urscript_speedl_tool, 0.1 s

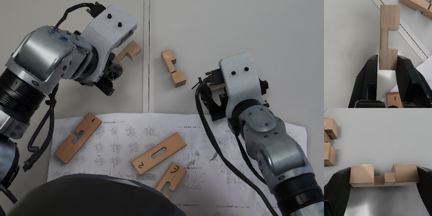R 104 719 318, -24 58 78, 95 0 30, 65. L -80 676 318, 30 91 30, 73 -2 -68, 19. Camera 737, 0 94 35, 100 0 0

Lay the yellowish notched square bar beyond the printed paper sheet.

speedl(in_tool([-0.001, 0.006, 0.001, 0.00, 0.00, 0.00]), a=5) # right
rq_move(179) # right
speedl(in_tool([-0.027, -0.005, 0.065, 0.04, -0.05, 0.02]), a=5) # left
rq_move(255) # left
